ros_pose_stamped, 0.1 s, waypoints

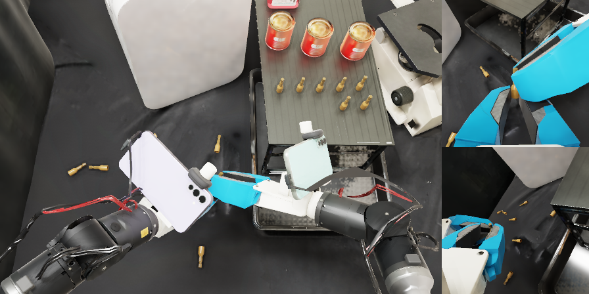R 285 -31 180, 42 78 -46, 42 -62 -66, 24. L 280 -10 155, 49 -49 -72, -74 -67 -5, 11. Camera 47 -20 886, 40 -1 -92, 1 -100 2
right_pose: {position: {x: 0.2846, y: -0.0306, z: 0.1799}, orientation: {x: -0.850, y: -0.100, z: -0.297, w: 0.424}}
right_gripper: {position: 0.0240}
left_pose: {position: {x: 0.2804, y: -0.0104, z: 0.1553}, orientation: {x: 0.844, y: -0.385, z: 0.350, w: 0.131}}
left_gripper: {position: 0.0110}

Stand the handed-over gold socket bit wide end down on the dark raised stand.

right_pose: {position: {x: 0.2902, y: -0.0322, z: 0.1777}, orientation: {x: -0.852, y: -0.101, z: -0.308, w: 0.411}}
right_gripper: {position: 0.0207}
left_pose: {position: {x: 0.2804, y: -0.0102, z: 0.1552}, orientation: {x: 0.846, y: -0.383, z: 0.346, w: 0.131}}
left_gripper: {position: 0.0002}
